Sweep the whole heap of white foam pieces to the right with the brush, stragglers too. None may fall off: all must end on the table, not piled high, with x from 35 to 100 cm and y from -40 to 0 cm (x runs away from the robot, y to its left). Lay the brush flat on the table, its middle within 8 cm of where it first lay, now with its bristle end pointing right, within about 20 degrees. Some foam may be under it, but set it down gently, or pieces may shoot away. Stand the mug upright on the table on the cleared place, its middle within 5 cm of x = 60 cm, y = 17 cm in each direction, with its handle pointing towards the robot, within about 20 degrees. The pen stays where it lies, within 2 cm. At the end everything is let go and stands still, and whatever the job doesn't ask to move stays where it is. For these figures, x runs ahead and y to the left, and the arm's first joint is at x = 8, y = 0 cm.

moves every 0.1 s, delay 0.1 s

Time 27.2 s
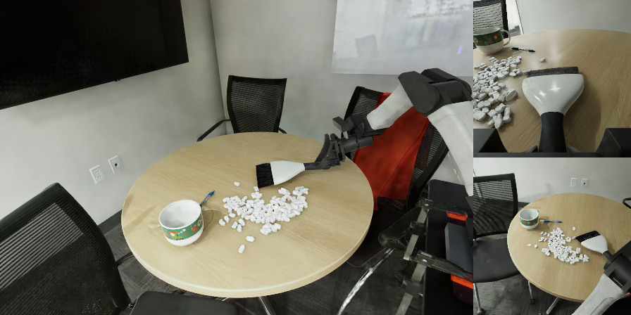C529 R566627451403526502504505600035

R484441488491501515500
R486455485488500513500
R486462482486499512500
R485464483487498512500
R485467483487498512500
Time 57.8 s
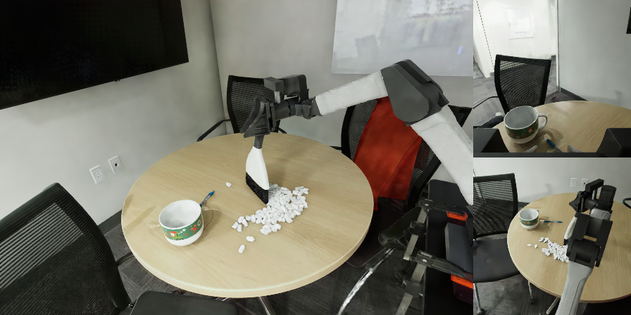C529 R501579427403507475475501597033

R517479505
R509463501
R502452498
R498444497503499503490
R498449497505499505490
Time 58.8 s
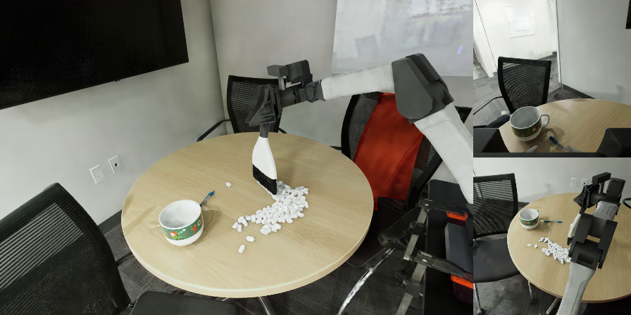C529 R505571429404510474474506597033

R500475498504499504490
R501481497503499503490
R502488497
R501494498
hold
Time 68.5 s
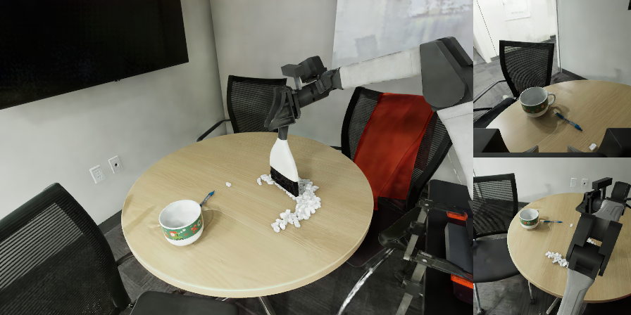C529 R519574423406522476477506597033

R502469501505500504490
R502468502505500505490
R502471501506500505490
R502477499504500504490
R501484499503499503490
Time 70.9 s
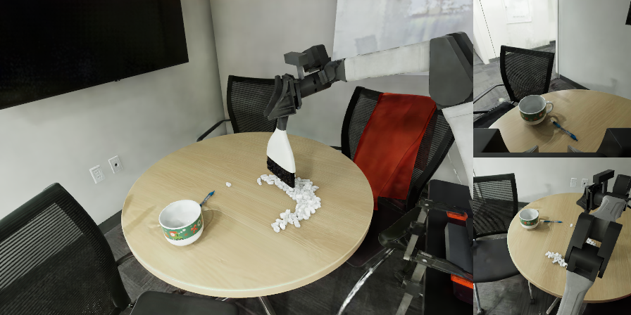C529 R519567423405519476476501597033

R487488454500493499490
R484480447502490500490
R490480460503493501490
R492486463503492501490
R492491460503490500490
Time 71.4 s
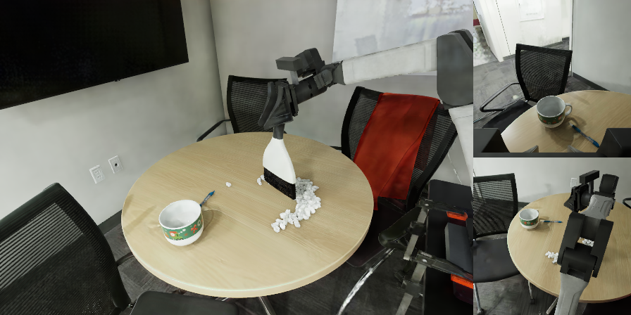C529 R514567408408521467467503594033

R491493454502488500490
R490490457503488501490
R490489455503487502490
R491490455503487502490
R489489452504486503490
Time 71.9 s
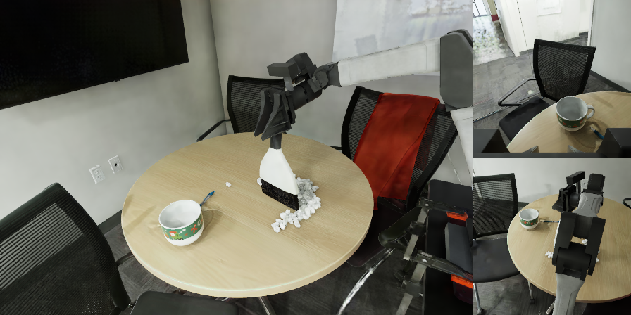C529 R510569394414524454454506589033

R491488459504488503490
R491489459504489504490
R490490459504489504490
R490493453503487503490
R493494461502490502490
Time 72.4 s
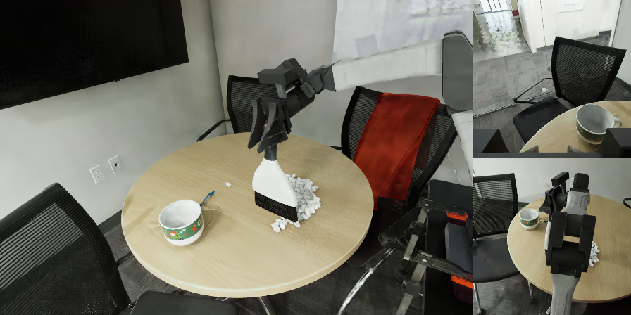C529 R506570380421525444443505582033

R494499465502492502490
R494504470501494502490
R495508471501495501490
R498504475500496500490
R499504481
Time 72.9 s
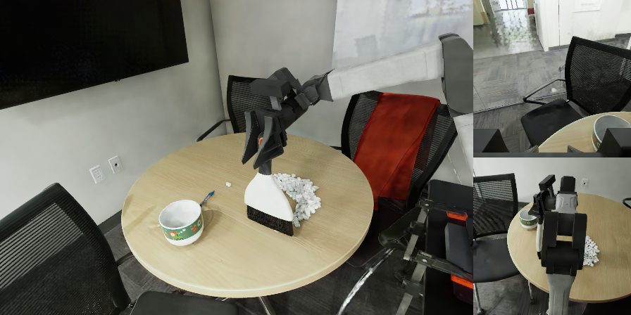C529 R503574369427524436435503576033

R500504488
R501506489
R501504488
R500501488
R500501490
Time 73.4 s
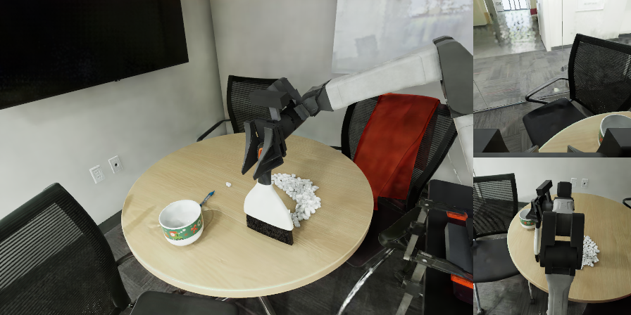C529 R503579367427524435434503575033

R500501491
R501502492
R501501492
R500499492
R500497493
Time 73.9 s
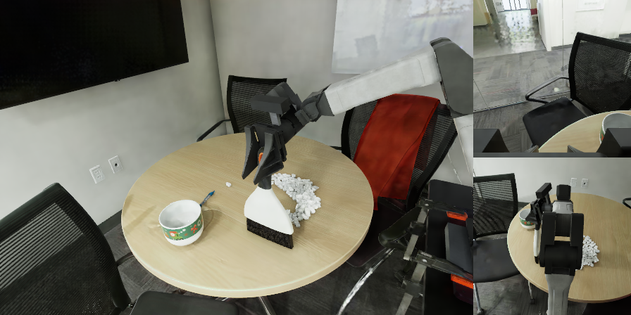C529 R502581366427523435434503575033

R500497493
R500497493
R500497493
R500497492
R501497493
R501497495
R501497498
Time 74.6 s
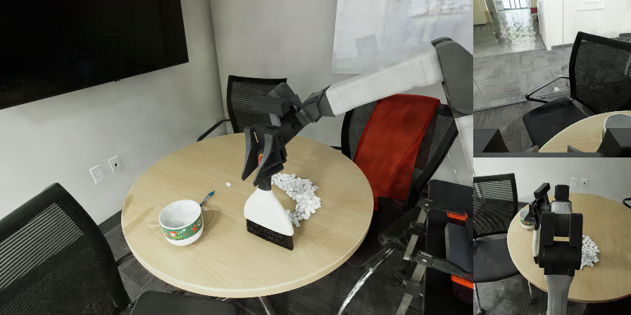C529 R502581364428524435434503575033

R501497500
R500497501
R500498501
R500498501
R500498501
R500498501
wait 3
R502501501
R504503501500499501490
R510506509501500500490
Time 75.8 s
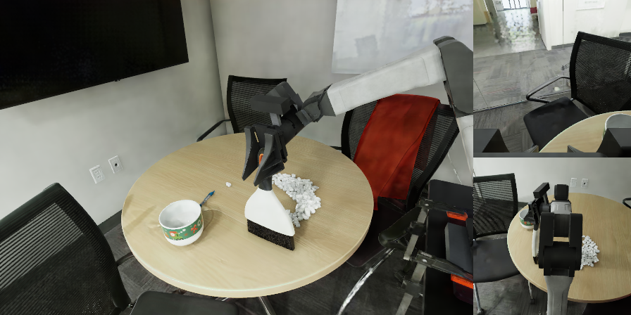C529 R503581364428524436434503575033

R515508516501502500490
R522508526502504500490
R526507535502506500490
R529507538501507500490
R528507537501507500490
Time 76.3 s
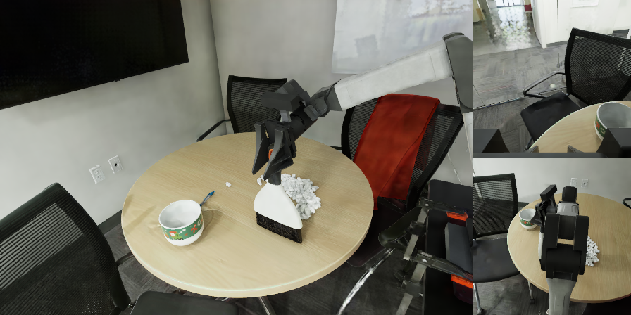C529 R510582372424526440438502579033

R523507527500505500490
R523506526500505500490
R525506527500505500490
R524505525500505500490
R525506529500506501490
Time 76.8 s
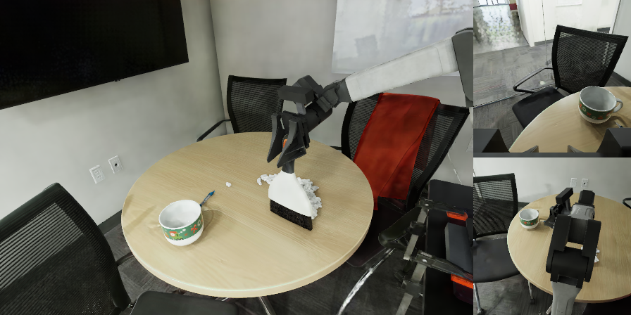C529 R519582384419527448446501584033

R528506529500506500490
R525505524499505500490
R526505527500505501490
R527505529500506501490
R522504523500504501490
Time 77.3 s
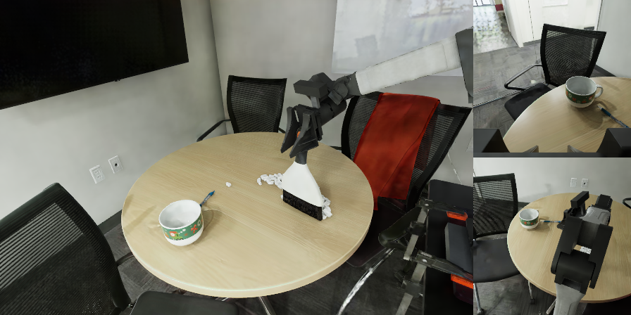C529 R530582395415527455454502589033

R518500521501504500490
R514494518501503500490
R507479515502503500490
R500464511503502501490
R494459506504500502490
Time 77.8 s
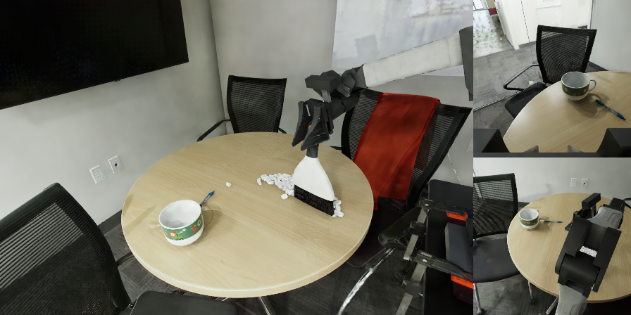C529 R537579399413527458458505591033

R493460503504500502490
R495474503503500502490
R496486502
R497495501
R497497501
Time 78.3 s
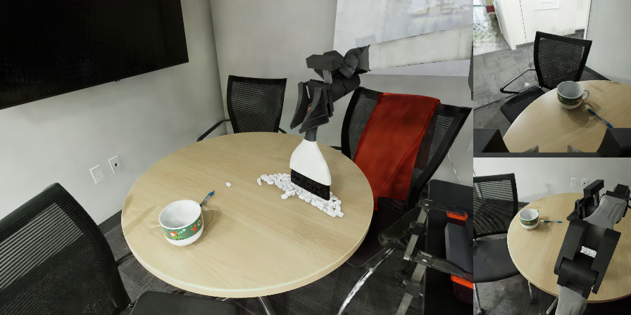C529 R536568401412527460459500591033

R497497501
R497497501
R497498501
R497500500
R498502500
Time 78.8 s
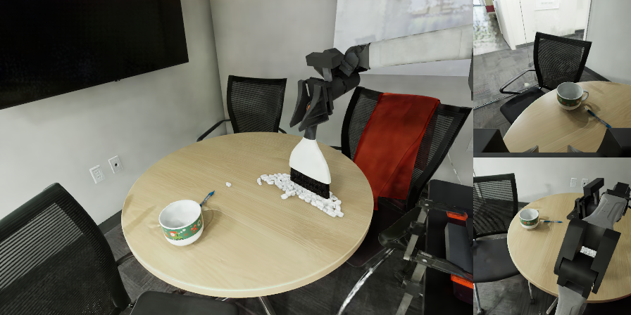C529 R535567401412527460459500591033

R499503501
R499503502
R499504502
R500505501
R500505501
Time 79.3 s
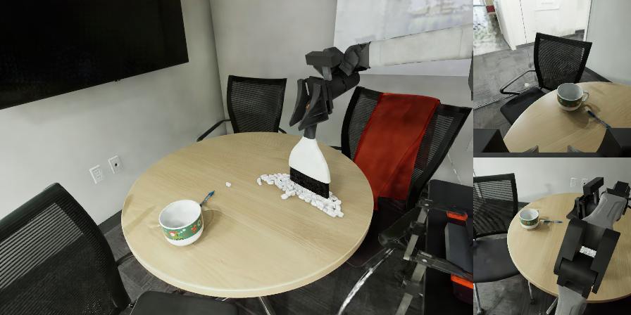C529 R535566401412527460458500591033

R500505501
R500505501
R500504501
R500502500
hold
hold
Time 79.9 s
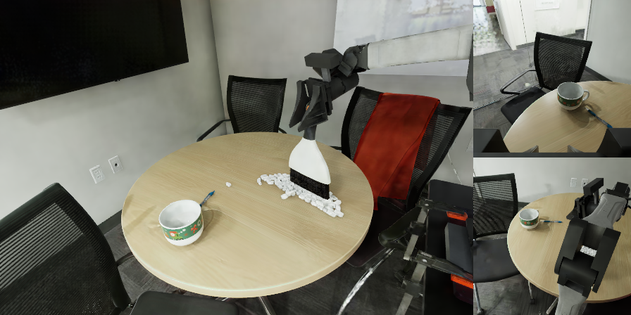C529 R535567401412527460458501591033

R501501506500504501490
R501501512500508502490
R504502519499514502490
R509498522496519502490
R513491528496524503490
R516489530494526503490
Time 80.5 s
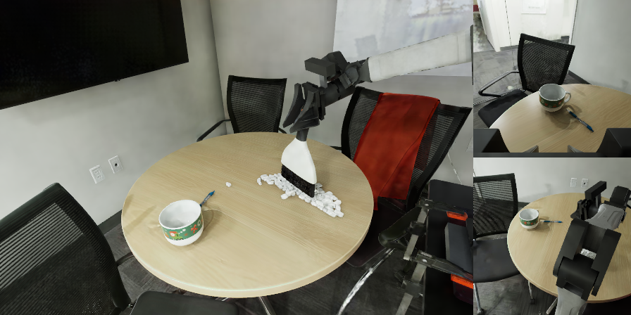C529 R532570410406522472470490595033

R516492530493526503490
R515495532493527504490
R515496534494527505490
R516494536495528505490
R517492538497528506490
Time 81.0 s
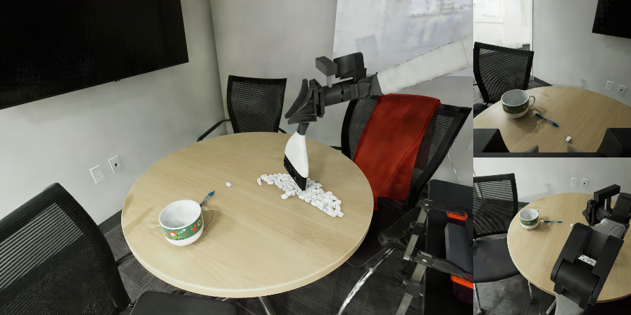C529 R534570424401513502500489599033

R517490540499529507490
R518491541499529507490
R519494542499529507490
R521497543499529508490
R522501545499529508490
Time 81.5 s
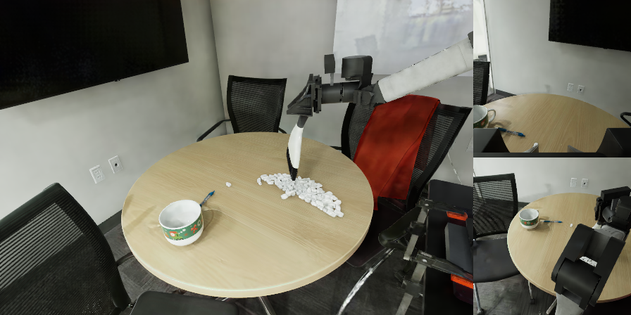C529 R537566438405503532532487594033

R523507545497530507490
R524512546496530507490
R525510545497530507490
R526508544499530508490
R527505543499530508490
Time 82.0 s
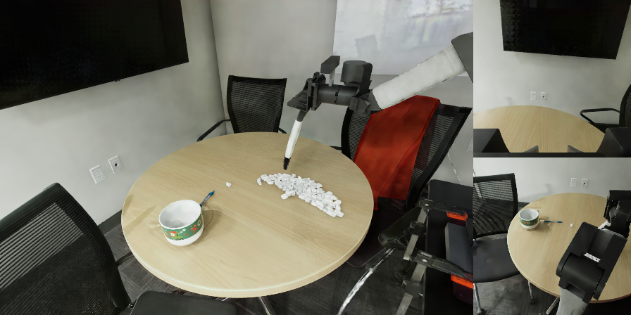C529 R541566454421493561561490578033

R527503542500529508490
R526499541501529509490
R526492541503529510490
R527486541504529510490
R526483539505529511490
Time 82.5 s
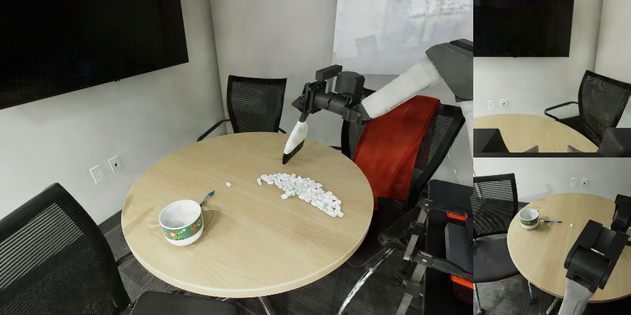C529 R550571469446489584584495553033

R526484536505529511490
R525487534505529511490
R526489532504528510490
R526490531504528510490
R523493524505528509490
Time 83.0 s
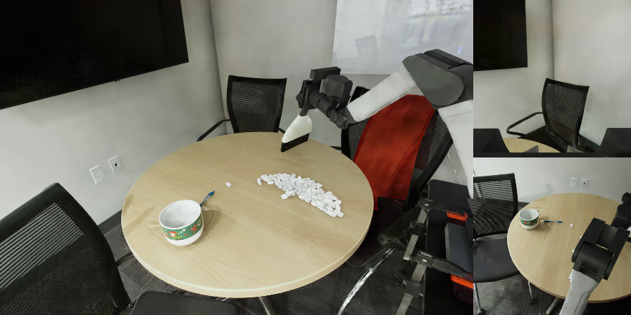C529 R557570484478481596597502523033

R519497517506529508490
R509508505505529506490
R503516498504528504490
R503514495501522502490
R506513494500519501490
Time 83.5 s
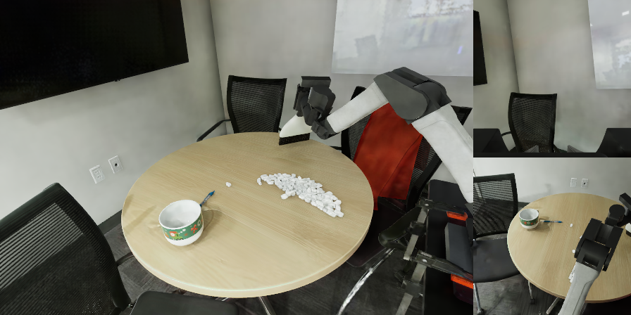C529 R558574489510473596599509492033

R508505495502518501490
R507502496503517502490
R503504495502514501490
R501505494501511500490
R501504495500509500490
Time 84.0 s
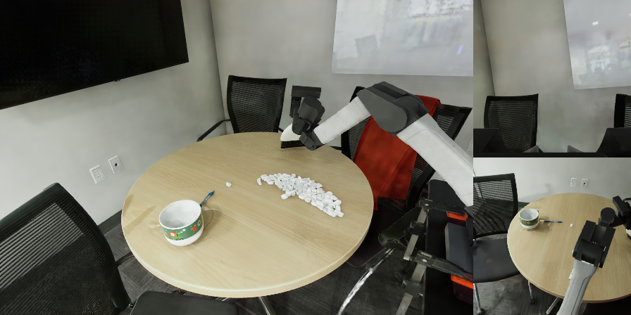C529 R559580488528471591596511474033

R501502496501509500490
R500501496502508501490
R499503495501508500490
R499502496500506500490
R500500497500504500490
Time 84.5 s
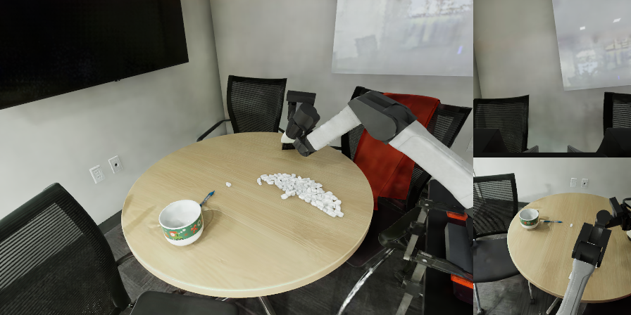C529 R558582486537469588593511465033

hold
hold
hold
hold
hold
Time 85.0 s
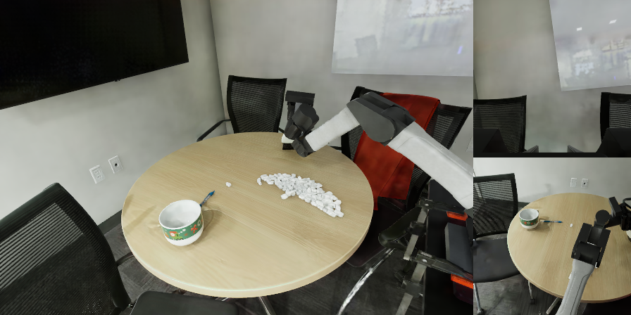C529 R559582486538469587592511463033

hold
R496507492499500501506
R492515485497500502500
R488525476495500504500
R486535470493500504500
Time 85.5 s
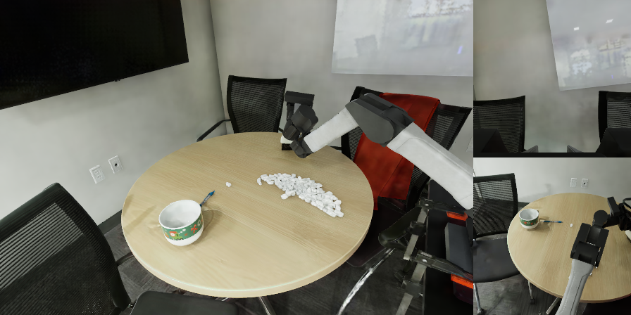C529 R557583483540470587592513462034

R488539469492501505500
R488544469487502507500
R489547470484502509500
R494540475486503510500
R497533478487505514500
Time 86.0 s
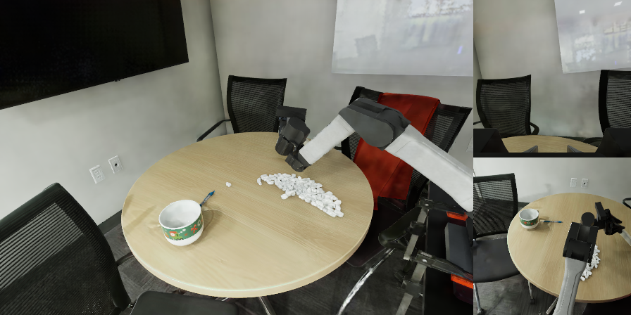C529 R547598471537485591593511464034

R496530480486505515500
R500520483490506516500
R497523482493507519500
R492531482491507518500
R488532483492507518500
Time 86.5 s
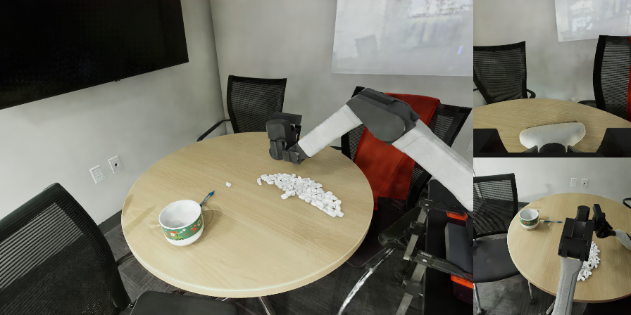C529 R543609466540507591591507459035

R485535487495506520500
R482545491496505519500
R479555492494503518500
R482552492495500515500
R484548495495499513500
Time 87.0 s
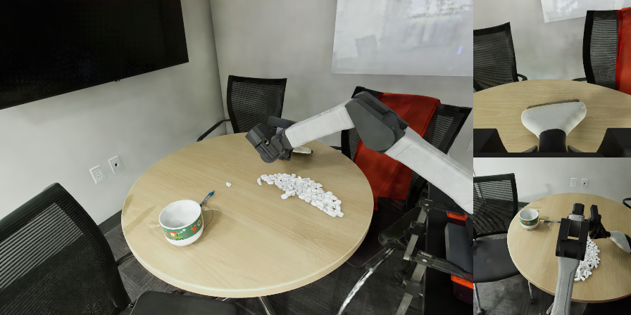C529 R538616461547520586586513450035

R487541497495499510500
R488534498495499509500
R489534497494498508500
R490532496494498507500
R491529495494498506500
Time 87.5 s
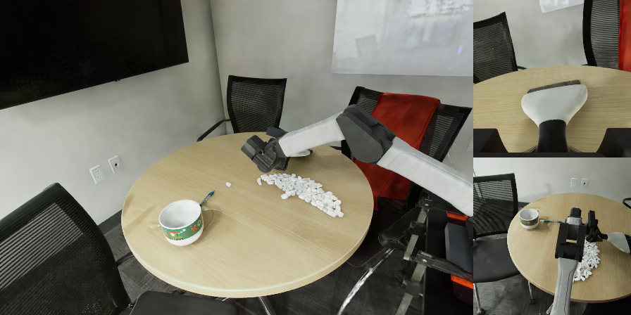C529 R534625460547523585584518449034

R491530495494497506500
R491532494494497506500
R490533494493496506500
R490533494493496506500
R491531494493496505500
